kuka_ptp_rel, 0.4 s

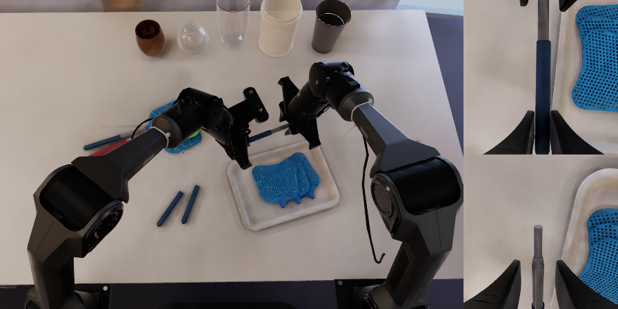R joints 19 114 -84 13 59 77, 387 -144 84, 7 20 -98, -92 -37 -14, 27. L joints -39 118 -89 -17 48 40, 346 -38 83, 12 -36 -93, -93 -37 2, 13. Camera 2 -7 858, 38 -1 -93, -1 -100 0

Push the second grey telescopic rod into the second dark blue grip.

R: PTP_REL {A1 -1.61, A2 -0.43, A3 -0.81, A4 -0.01, A5 1.61, A6 -1.82}
R: GRIP(29.4)
L: PTP_REL {A1 0.68, A2 -1.41, A3 2.64, A4 -0.64, A5 -0.96, A6 1.28}
L: GRIP(0.0)
